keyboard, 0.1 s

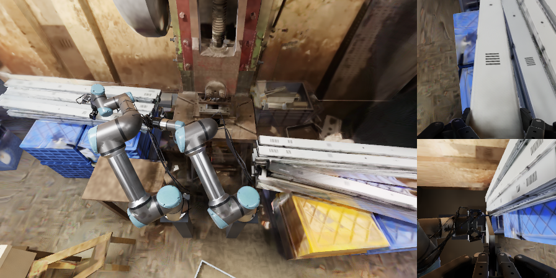R -480 1055 883, -96 9 27, 9 100 -2, 9. L -817 1087 962, -47 88 12, 24 0 97, 75. Camera 1208, -1 82 57, 100 1 0

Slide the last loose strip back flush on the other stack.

R> z40 L> x41
